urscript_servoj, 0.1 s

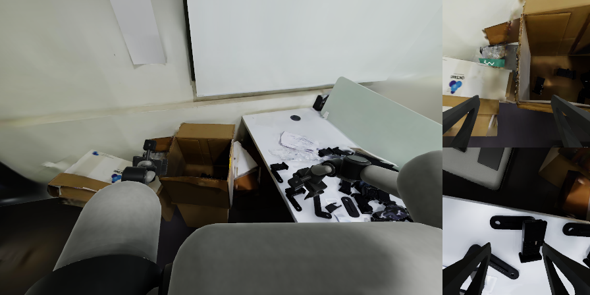R joints -5 70 -26 -114 -26 -2 -67, 403 -269 90, -5 17 -98, 93 37 1, 66. L joints 19 29 18 -123 10 50 -11, 519 379 149, 75 12 -65, 0 -98 -19, 89. Torso joints 720. Base. Camera 60 65 702, 71 1 -71, 0 -100 -2
servoj([-0.0816, 1.2158, -0.4502, -1.9917, -0.4579, -0.0285, -1.1623]) # right
rq_move(67) # right
servoj([0.3370, 0.4982, 0.3199, -2.1452, 0.1705, 0.8754, -0.1962]) # left
rq_move(2) # left
set_torso([0.720])
set_base([0.000, 0.000, 0.0000])

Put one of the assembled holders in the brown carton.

rq_move(64) # right
set_base([0.010, 0.004, 0.0000])
